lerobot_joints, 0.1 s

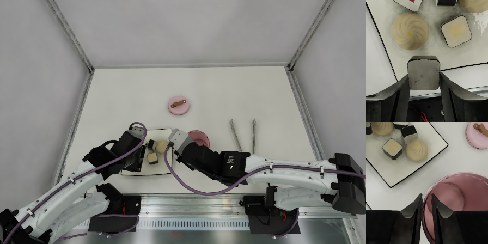R joints 75 75 53 -15 25 3, 159 26 167, 60 59 -54, 78 -59 21, 11. L joints -37 48 35 -54 -13 -22, 145 227 86, 43 -6 -90, -19 -98 -3, 39. Camera -104 12 846, 50 3 -87, 1 -100 -3
{"right_j1.pos": 74.9, "right_j2.pos": 75.4, "right_j3.pos": 52.8, "right_j4.pos": -15.1, "right_j5.pos": 24.6, "right_j6.pos": 2.8, "right_grip.pos": 12, "left_j1.pos": -36.7, "left_j2.pos": 47.8, "left_j3.pos": 35.3, "left_j4.pos": -53.8, "left_j5.pos": -13.3, "left_j6.pos": -22.3, "left_grip.pos": 45}

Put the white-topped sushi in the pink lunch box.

{"right_j1.pos": 68.1, "right_j2.pos": 74.7, "right_j3.pos": 48.6, "right_j4.pos": -3.2, "right_j5.pos": 16.6, "right_j6.pos": -13.0, "right_grip.pos": 0, "left_j1.pos": -36.6, "left_j2.pos": 52.4, "left_j3.pos": 39.2, "left_j4.pos": -52.2, "left_j5.pos": -14.2, "left_j6.pos": -22.7, "left_grip.pos": 23}
